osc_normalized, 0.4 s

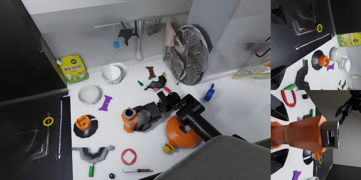R 427 33 42, -13 96 -25, 99 13 0, 70. L 270 442 124, 75 -30 -58, -38 -92 -1, 92. Camera 143 81 766, 54 -15 -83, -26 -97 0

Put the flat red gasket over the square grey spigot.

[0.005, -0.049, 0.012, 0.000, 0.000, 0.000, -0.55, 0.000, 0.000, 0.000, 0.000, 0.000, 0.000, -1.00]
